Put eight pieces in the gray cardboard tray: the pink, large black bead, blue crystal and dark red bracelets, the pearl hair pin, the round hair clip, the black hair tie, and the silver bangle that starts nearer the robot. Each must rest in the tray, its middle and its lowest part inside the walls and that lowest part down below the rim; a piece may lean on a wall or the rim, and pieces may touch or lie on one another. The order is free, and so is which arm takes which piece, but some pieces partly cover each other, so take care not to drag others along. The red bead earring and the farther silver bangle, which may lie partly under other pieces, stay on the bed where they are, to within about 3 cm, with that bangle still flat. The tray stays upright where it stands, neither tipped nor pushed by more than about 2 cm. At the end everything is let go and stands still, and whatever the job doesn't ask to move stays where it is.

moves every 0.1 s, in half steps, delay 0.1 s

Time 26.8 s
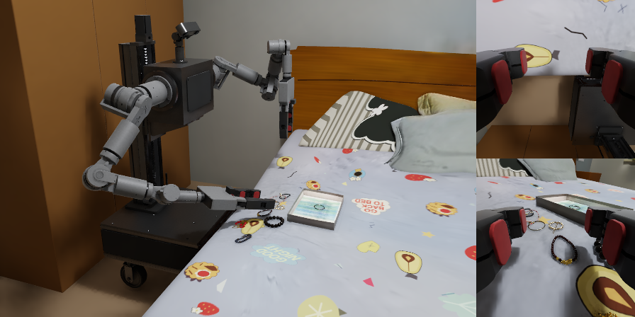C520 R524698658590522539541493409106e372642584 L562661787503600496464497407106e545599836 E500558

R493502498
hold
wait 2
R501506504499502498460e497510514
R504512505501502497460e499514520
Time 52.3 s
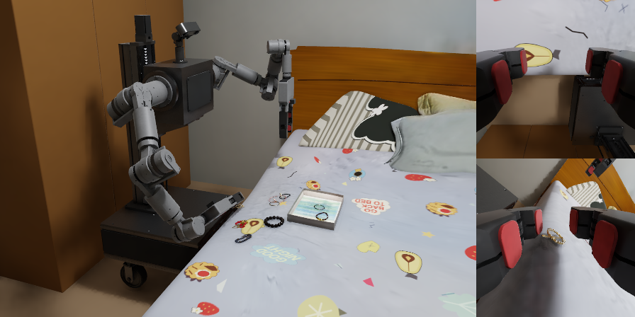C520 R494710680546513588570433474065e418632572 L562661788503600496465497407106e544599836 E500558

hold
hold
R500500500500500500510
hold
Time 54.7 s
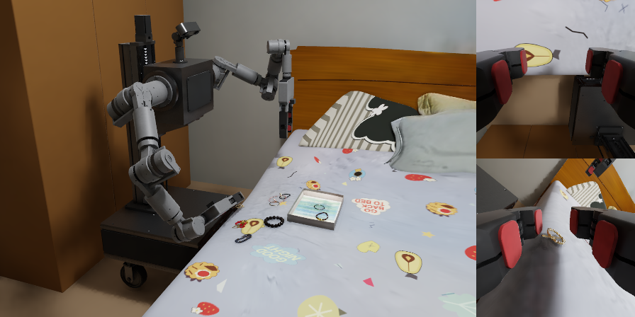C520 R494710680546513588570433474065e418632572 L562661788503600496465497407106e544599836 E500558

hold
hold
R500500500500500500508
hold
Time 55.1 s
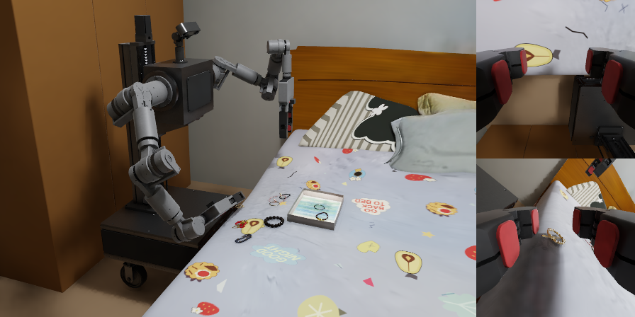C520 R494710680546513588570433474064e418632572 L562661788503600496465497407106e544599836 E500558

hold
R500500500500500500512
hold
R500500500500500500506
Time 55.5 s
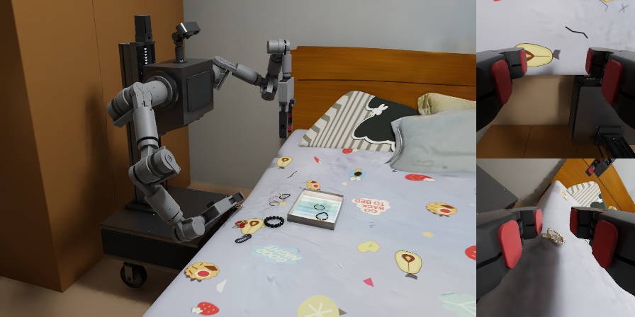C520 R494710680546513588570433474064e418632572 L562661788503600496465497407106e544599836 E500558

hold
hold
R500500500500500500510
hold
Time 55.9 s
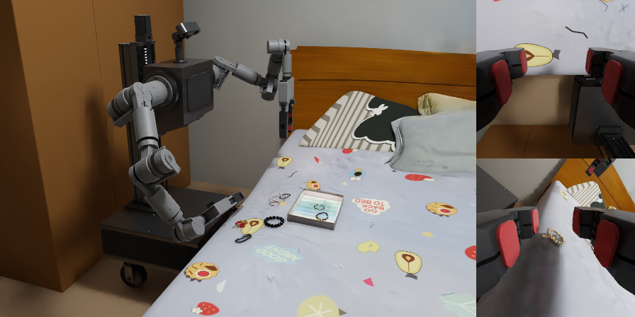C520 R494710680546513588570433474066e418632572 L562661788503600496465497407106e544599836 E500558

hold
R500500500500500500512
hold
R500500500500500500506
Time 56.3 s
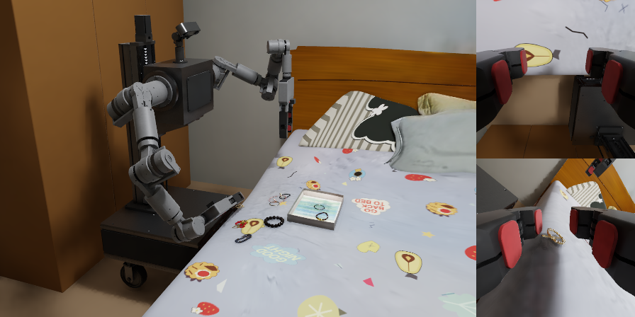C520 R494710680546513588570433474064e418632572 L562661788503600496465497407106e544599836 E500558

hold
hold
R494488502501502502540
R488476507500502506540
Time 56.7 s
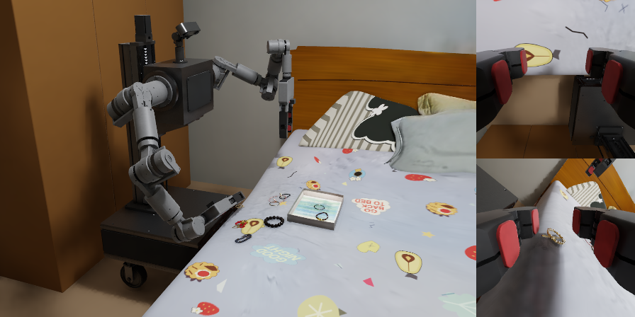C520 R494709680546513588570434474087e417630570 L562661788503600496465497407106e544599836 E500558

R477476508501508519522
R477482508500514528500
R473494508499516537500
R475502507498518541500
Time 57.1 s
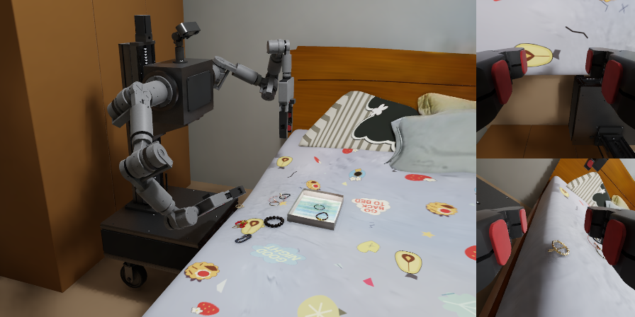C520 R488705683549522584579448468106e412622563 L562661788503600496465497407106e544599836 E500558

R479506506499520543500
R479510506498520541500
R481516507499518539500
R483520506500516534500
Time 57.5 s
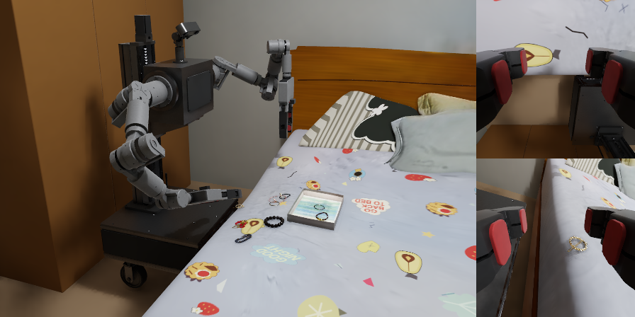C520 R484706685551537578586472457106e408614558 L562661788503600496465497407106e544599836 E500558

R492526501500510523500
R497532499499506515500
R500528500498504507500
R501520502
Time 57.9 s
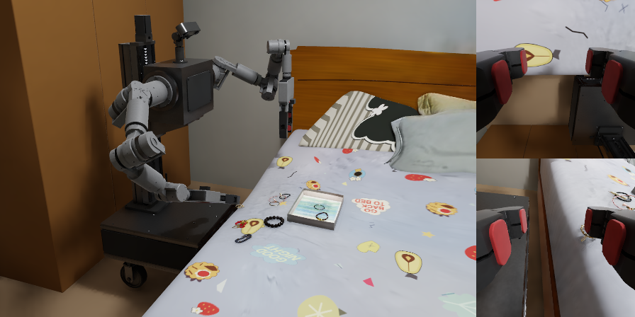C520 R483712685551544574586483452106e408614558 L562661788503600496465497407106e544599836 E500558

R500514500
R500510500
R498508501
R496506501
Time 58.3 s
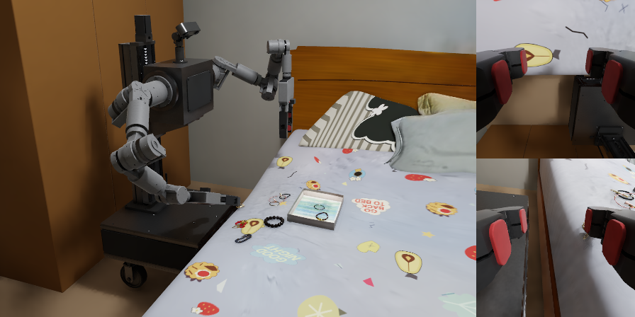C520 R483713686551543575586482452106e408615559 L562661788503600496465497407106e544599836 E500558

R496504500
R496504500
R497492499
R499482498
